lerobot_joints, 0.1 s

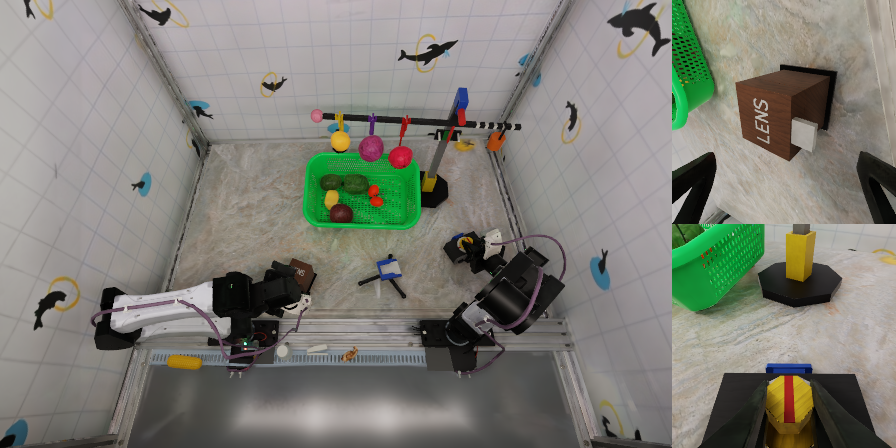R joints -48 80 15 11 -64 -50, 259 -371 63, 85 39 -35, 42 -91 0, 24. L joints -79 43 37 -63 -28 39, 108 167 123, 53 -22 -82, -76 31 -57, 88. Camera -177 1 945, 50 4 -87, 1 -100 -4
{"right_j1.pos": -48.5, "right_j2.pos": 79.7, "right_j3.pos": 14.9, "right_j4.pos": 11.5, "right_j5.pos": -64.3, "right_j6.pos": -50.0, "right_grip.pos": 25, "left_j1.pos": -79.3, "left_j2.pos": 42.7, "left_j3.pos": 36.9, "left_j4.pos": -63.0, "left_j5.pos": -28.2, "left_j6.pos": 38.9, "left_grip.pos": 92}

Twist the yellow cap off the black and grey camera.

{"right_j1.pos": -48.5, "right_j2.pos": 79.7, "right_j3.pos": 15.0, "right_j4.pos": 11.1, "right_j5.pos": -64.3, "right_j6.pos": -50.1, "right_grip.pos": 0, "left_j1.pos": -79.3, "left_j2.pos": 42.7, "left_j3.pos": 36.9, "left_j4.pos": -63.0, "left_j5.pos": -28.2, "left_j6.pos": 38.9, "left_grip.pos": 92}
